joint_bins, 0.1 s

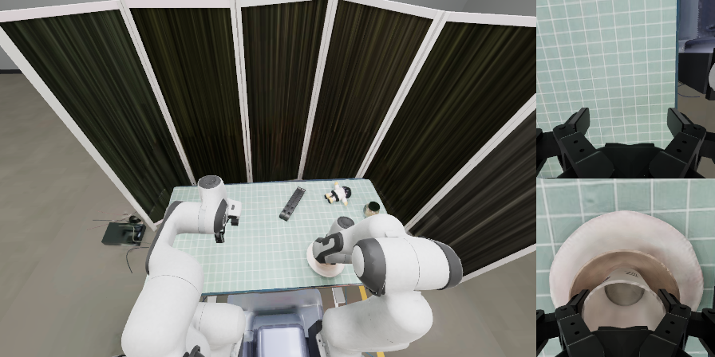R joints -1 1 0 -165 0 167 42, 351 -255 60, 1 0 -100, -100 -4 -1, 74. L joints 0 -40 0 -154 0 114 44, 333 247 314, 0 1 -100, -100 0 0, 85. Camera -99 55 1153, 66 1 -75, 3 -100 1

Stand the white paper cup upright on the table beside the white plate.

128 129 129 129 130 127 127 192 128 128 128 128 128 128 128 255
